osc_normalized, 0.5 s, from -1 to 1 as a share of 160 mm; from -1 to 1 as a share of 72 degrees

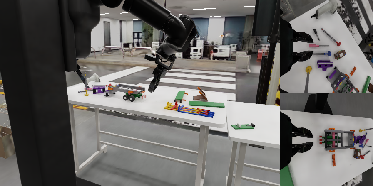R 447 -219 85, 5 41 -91, 99 -13 0, 20. L 522 365 73, 32 -32 -89, -71 -70 0, 37. Camera -728 -628 412, 89 37 -27, 39 -92 0

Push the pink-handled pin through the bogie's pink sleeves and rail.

[0.000, 0.000, 0.000, 0.000, 0.000, 0.000, 0.61, 0.020, 0.034, -0.061, 0.000, 0.000, 0.000, 0.26]
